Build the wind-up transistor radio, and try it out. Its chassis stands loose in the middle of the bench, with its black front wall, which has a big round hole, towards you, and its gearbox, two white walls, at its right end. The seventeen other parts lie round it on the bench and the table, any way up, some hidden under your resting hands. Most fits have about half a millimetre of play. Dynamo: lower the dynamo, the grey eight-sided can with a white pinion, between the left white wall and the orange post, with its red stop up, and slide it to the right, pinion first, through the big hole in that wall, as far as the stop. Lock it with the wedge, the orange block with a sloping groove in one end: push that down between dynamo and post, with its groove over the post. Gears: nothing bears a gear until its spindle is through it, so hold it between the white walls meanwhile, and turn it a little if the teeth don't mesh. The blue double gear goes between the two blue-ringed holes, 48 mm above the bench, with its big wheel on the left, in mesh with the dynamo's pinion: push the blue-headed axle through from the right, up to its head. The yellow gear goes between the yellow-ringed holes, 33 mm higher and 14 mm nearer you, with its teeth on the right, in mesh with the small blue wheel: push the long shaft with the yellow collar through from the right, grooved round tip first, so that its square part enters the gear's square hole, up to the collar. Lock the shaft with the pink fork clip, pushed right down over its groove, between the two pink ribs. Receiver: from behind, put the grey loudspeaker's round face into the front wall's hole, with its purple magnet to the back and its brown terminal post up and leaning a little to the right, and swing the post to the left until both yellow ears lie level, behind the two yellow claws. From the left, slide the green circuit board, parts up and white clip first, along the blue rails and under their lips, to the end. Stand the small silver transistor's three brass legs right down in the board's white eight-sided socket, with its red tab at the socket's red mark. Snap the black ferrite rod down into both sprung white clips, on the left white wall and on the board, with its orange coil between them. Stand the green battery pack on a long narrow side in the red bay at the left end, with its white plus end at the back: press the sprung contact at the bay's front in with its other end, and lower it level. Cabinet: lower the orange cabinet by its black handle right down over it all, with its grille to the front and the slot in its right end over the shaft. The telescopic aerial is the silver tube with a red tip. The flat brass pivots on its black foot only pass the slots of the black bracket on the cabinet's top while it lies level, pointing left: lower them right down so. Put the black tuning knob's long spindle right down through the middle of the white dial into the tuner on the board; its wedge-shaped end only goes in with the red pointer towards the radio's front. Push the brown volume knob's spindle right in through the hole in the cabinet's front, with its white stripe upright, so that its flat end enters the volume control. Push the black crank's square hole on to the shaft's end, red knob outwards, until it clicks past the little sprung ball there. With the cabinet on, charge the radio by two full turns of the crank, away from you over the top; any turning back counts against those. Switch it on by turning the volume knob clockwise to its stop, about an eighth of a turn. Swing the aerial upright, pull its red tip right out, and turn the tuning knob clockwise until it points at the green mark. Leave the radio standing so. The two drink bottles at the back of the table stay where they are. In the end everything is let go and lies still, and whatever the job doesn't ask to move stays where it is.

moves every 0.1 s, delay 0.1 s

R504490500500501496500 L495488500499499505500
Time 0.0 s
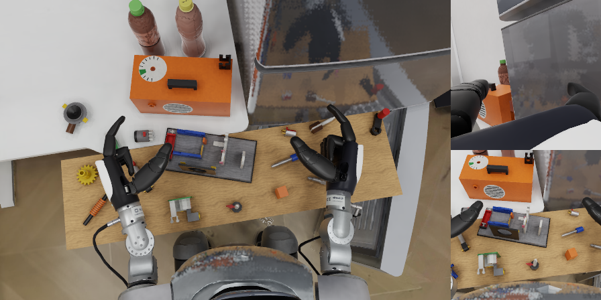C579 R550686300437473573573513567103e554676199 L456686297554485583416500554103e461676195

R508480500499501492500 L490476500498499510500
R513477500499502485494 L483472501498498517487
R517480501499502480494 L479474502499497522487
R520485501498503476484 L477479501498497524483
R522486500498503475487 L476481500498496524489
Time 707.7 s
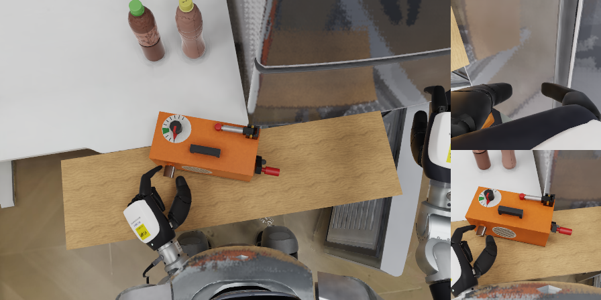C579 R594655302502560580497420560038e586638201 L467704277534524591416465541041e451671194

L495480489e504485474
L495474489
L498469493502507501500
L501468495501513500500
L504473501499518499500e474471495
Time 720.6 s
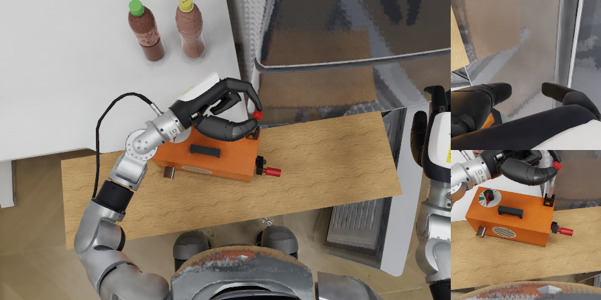C579 R594655302502560580497420560039e586638201 L517662299595501468532489594015e442663242

hold
L500499500
L500498500
L500498500
hold
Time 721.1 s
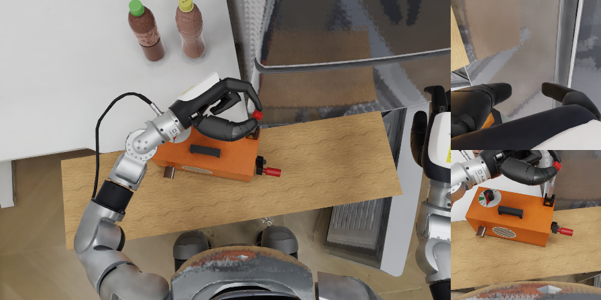C579 R594655302502560580497420560039e586638201 L517662300595502468532489594015e442663242

hold
hold
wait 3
L500499500500500500527
L500500500499500500527
L500501501500500501514
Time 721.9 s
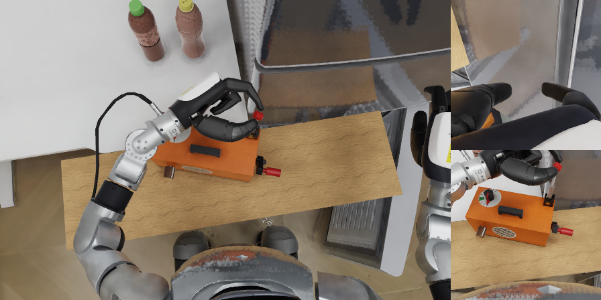C579 R594655302502560580497420560039e586638201 L517661299594501467533489594028e442663242

L499504502499499501505
L498505502
L498505502
L499505502
L499504502
L499503501
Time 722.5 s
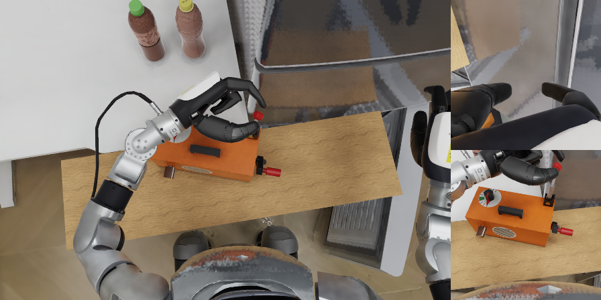C579 R594655302502560580497420560039e586638201 L517661299595501468532489594030e442663242

L500502500
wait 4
L492496501
L484492503
L478487505500500500500
L476482506
